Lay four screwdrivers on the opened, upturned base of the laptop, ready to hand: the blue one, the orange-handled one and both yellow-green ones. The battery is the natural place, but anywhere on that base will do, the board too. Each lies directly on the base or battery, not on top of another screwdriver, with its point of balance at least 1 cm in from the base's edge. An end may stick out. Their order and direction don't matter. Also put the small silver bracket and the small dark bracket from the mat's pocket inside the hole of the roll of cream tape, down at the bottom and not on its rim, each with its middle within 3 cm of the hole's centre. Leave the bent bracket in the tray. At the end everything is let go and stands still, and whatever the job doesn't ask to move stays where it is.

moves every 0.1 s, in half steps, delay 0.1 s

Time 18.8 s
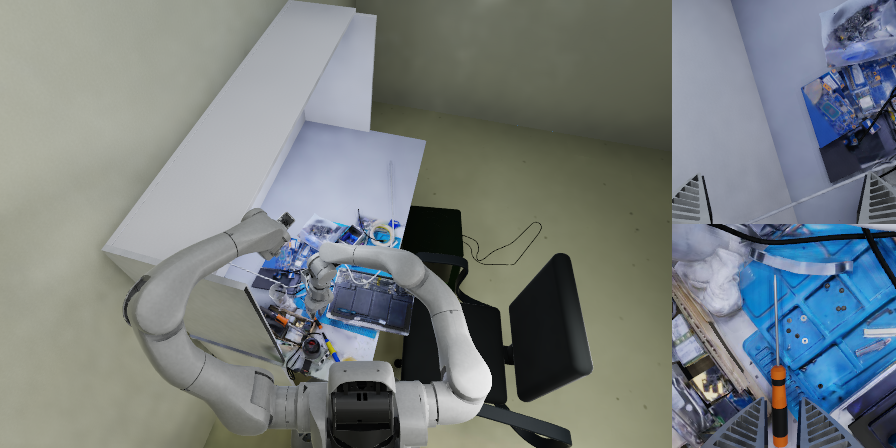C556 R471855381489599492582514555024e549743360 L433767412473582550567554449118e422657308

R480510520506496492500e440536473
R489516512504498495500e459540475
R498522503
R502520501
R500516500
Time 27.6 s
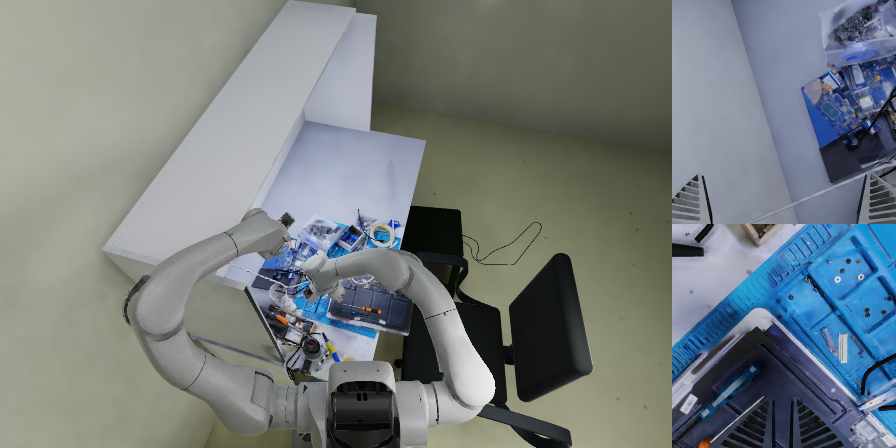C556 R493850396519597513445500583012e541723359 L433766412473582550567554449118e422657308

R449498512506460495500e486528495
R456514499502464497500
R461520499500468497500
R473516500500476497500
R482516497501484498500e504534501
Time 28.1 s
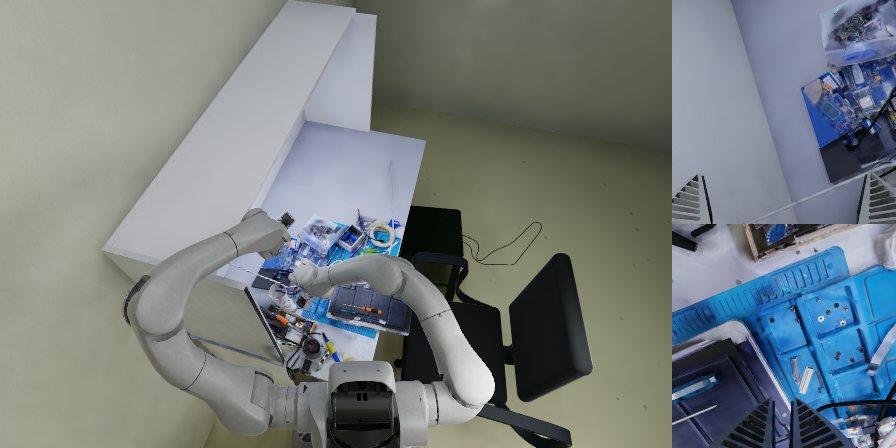C556 R483851400517596523422499562012e537727358 L433766412473582550567554449118e422657308

R490518497501490498500e512540504
R496524489497494500500
R495518494
R491512498500494500500
R492512501500494500500e506528499
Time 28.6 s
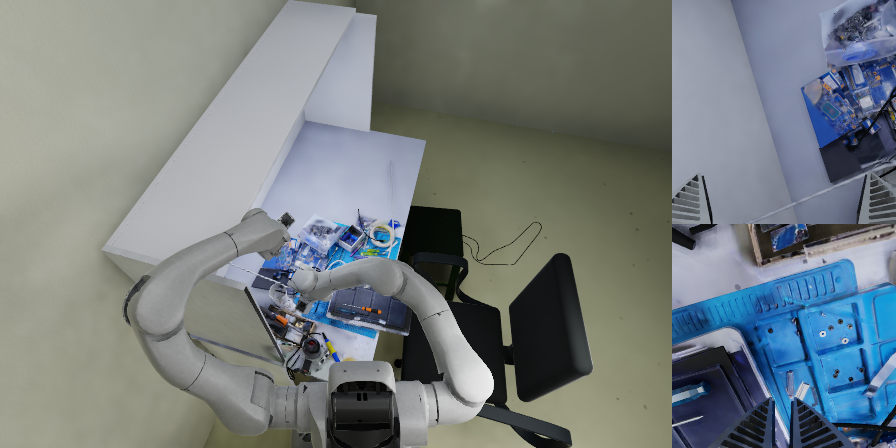C556 R482855400517595525417500556012e538733358 L433766412473582550567554449118e422657308

R490514500500494500500e509532502
R495514494
R496508495
R495500496
R495498496
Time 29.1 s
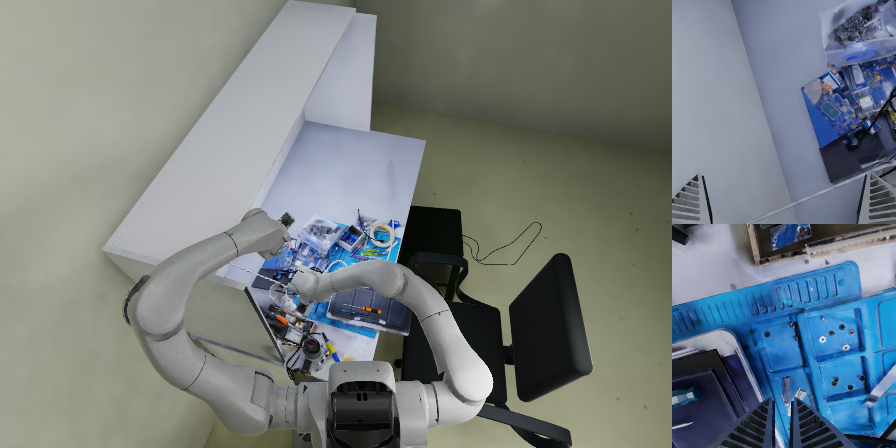C556 R481857400517595526415500553012e539738358 L433766412473582550567554449118e422657308

R494498498
R494498498
hold
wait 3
R500506500500498500488
R500512500500498500488
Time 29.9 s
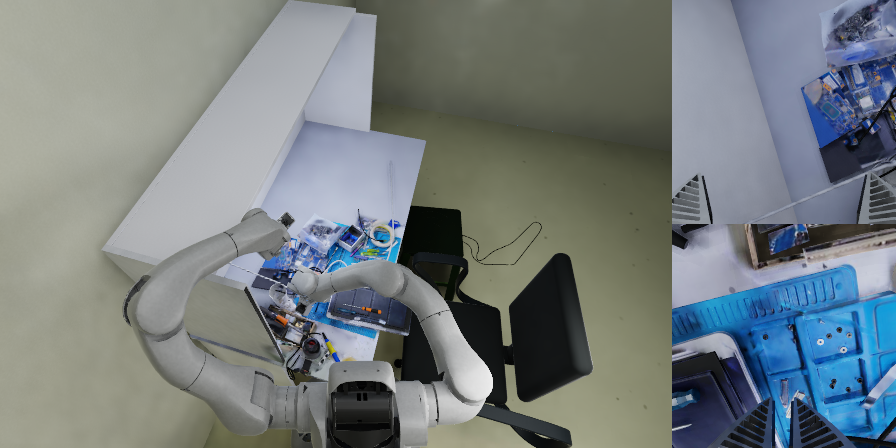C556 R480857400516595526415500553007e539738358 L433766412473582550567554449118e422657308

R500516500
R500516503
R502514501e507528498
R502514501e508528499
R505516494
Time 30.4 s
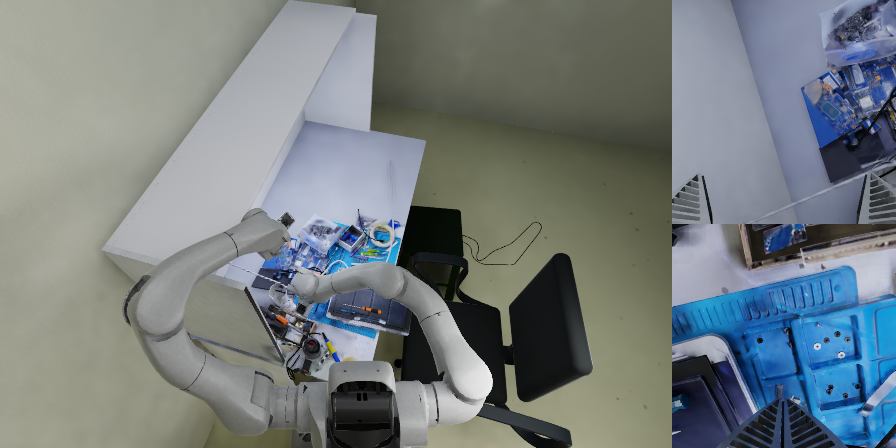C556 R480859401516595527415500552000e539741357 L433766412473582550567554449118e422657308

R502510497
R502504501
hold
hold
hold
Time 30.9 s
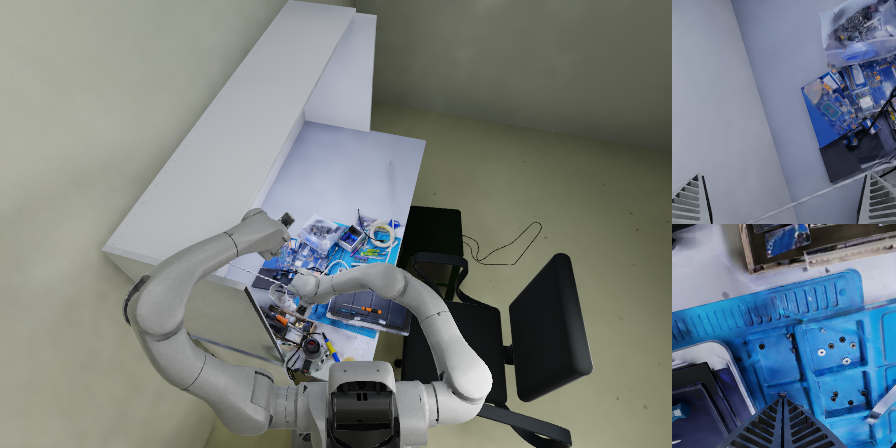C556 R480861400516595526415500552000e539743357 L433766412473582550567554449118e422657308

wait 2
R500502500
R497502500
R494504501
R494504501
R493504500
R496502499e502514497
R500504497e504514498
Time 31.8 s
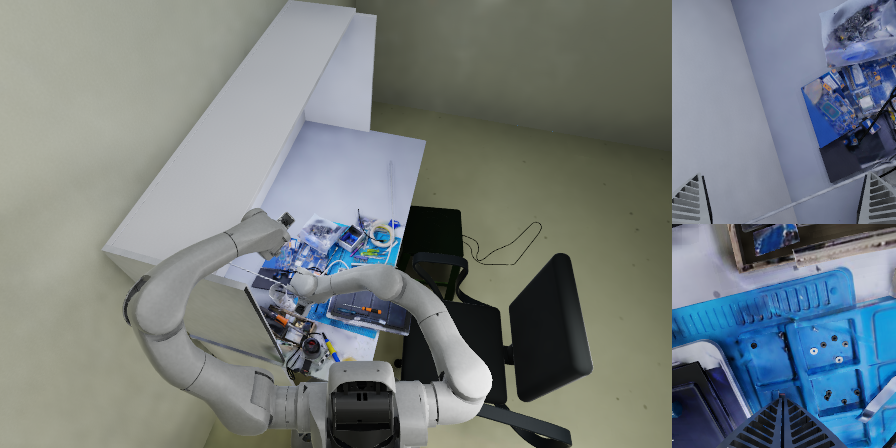C556 R478861401516595527415500553000e538744357 L433766412473582550567554449118e422657308

R504504495
R502500497
R502494497
R502488497
R501480498500502500514
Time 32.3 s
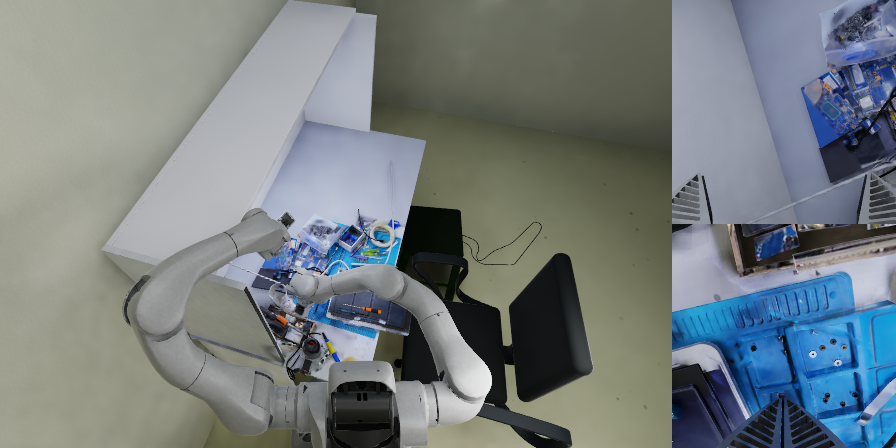C556 R478860400516595526415500552000e539745357 L433766412473582550567554449118e422657308

R499474502500502500513
R500484500500502500511
R500494500
hold
hold
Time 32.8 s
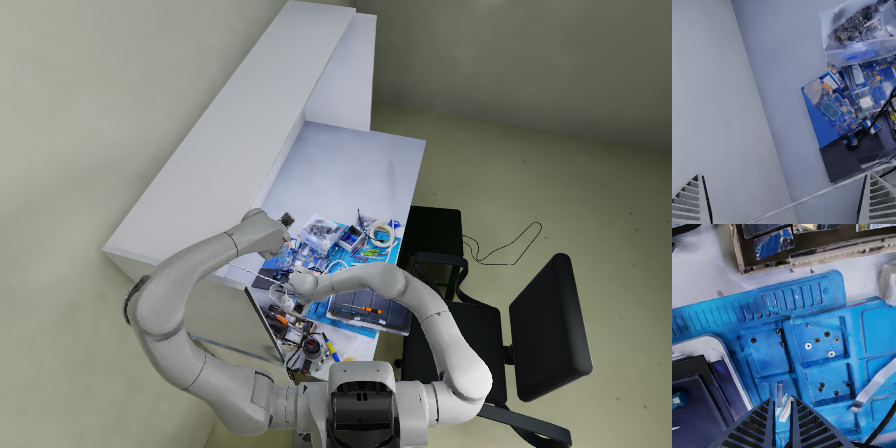C556 R478857401516595527415500552011e539743357 L433766412473582550567554449118e422657308

R502506497
R502512497
R502516497
R502512497
R503512500
R503514502
R503514500
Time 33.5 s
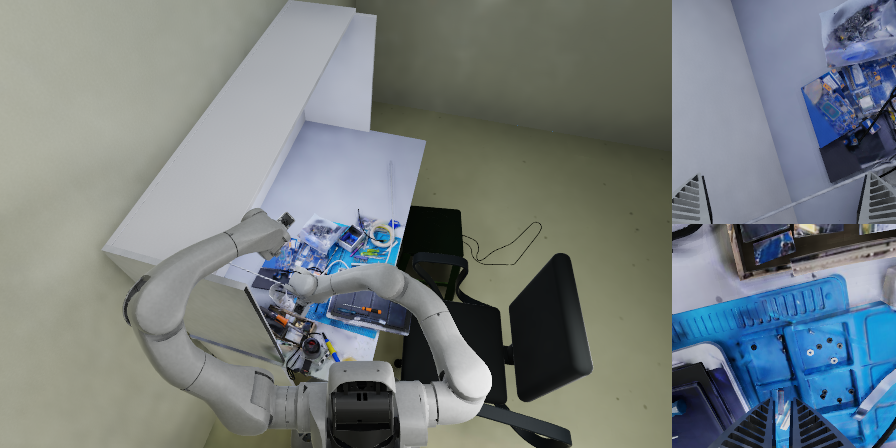C556 R478859400516595526415500553011e539744357 L433766412473582550567554449118e422657308

R501512498
R502510501
R500508503
R502506501
R502504501
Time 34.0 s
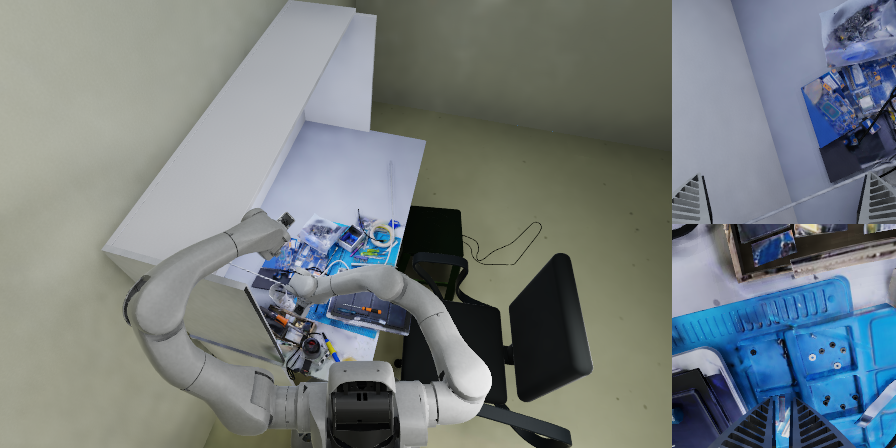C556 R478861400516595526416500553011e538745356 L433766412473582550567554449118e422657308

R502504501
R502504501
hold
hold
R502502501500498500489
R502502501500498500489
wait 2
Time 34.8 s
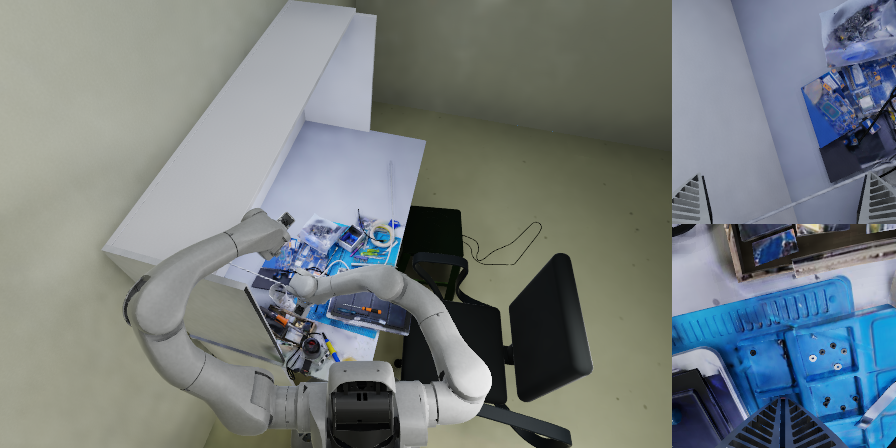C556 R478861400516595526415500553000e539745356 L433766412473582550567554449118e422657308

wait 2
R502482501
R503462502
R512432517
R523412527
R518438523
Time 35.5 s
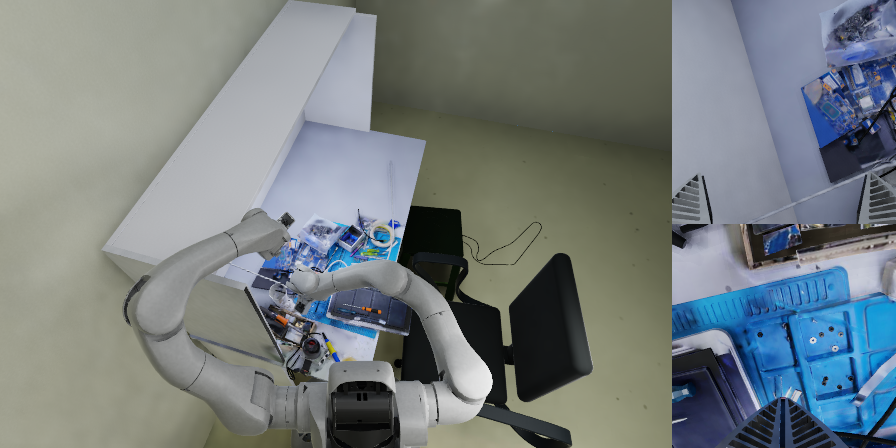C556 R480853401516595526415500552000e541740358 L433766412473582550567554449118e422657308

R507472510
R500494497
R499496494
R498496496
R498496496
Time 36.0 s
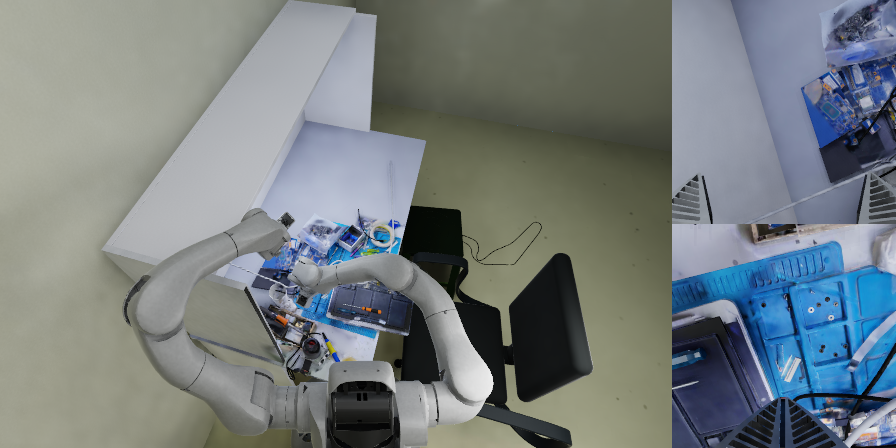C556 R481848404516595527415500552000e543736360 L433766412473582550567554449118e422657308

R498496499
hold
hold
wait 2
R508470509503500500500
R517442518
